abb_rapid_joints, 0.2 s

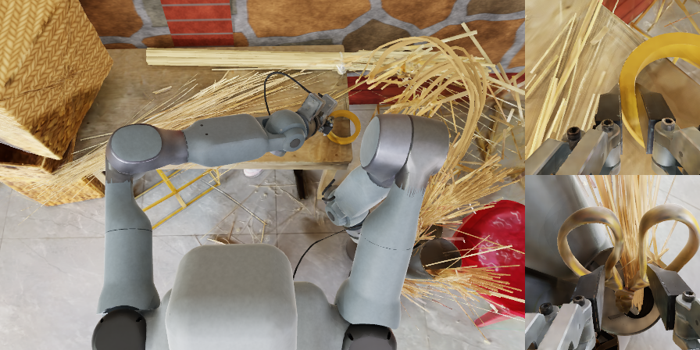R joints -114 -80 30 126 -41 40 -16, 176 -378 360, -36 -48 -80, -66 74 -15, 34. L joints 148 86 -100 -78 -119 22 -29, 599 -240 444, 50 -50 -71, -70 -72 1, 12. Camera -8 -36 1572, 35 0 -93, -2 -100 -1
T_ROB_R: MoveAbsJ [-114.5,-80.1,30.0,126.4,-40.5,40.4,-15.8], vmax, fine, tool0;
T_ROB_R: g_MoveTo 34.3;
T_ROB_L: MoveAbsJ [148.3,86.1,-100.3,-78.2,-119.0,22.3,-28.8], vmax, fine, tool0;
T_ROB_L: g_MoveTo 11.9;

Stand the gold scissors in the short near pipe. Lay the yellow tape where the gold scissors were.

T_ROB_R: MoveAbsJ [-114.4,-79.9,29.9,126.4,-40.6,40.7,-15.7], vmax, fine, tool0;
T_ROB_R: g_MoveTo 0.0;
T_ROB_L: MoveAbsJ [149.1,86.1,-101.2,-78.0,-118.0,22.9,-28.8], vmax, fine, tool0;
T_ROB_L: g_MoveTo 0.0;
